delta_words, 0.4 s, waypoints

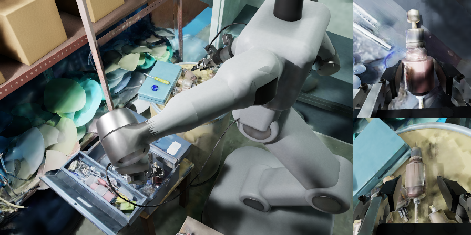R 103 857 1063, -55 74 39, 81 35 48, 55. L -82 1081 597, 20 92 33, 97 -24 10, 44. Camera 1109, 0 75 66, 100 0 0

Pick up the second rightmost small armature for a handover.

R left 5 down 12 away 1 tipaway 0 open 1 L left 1 up 2 tipaway 0 open 15
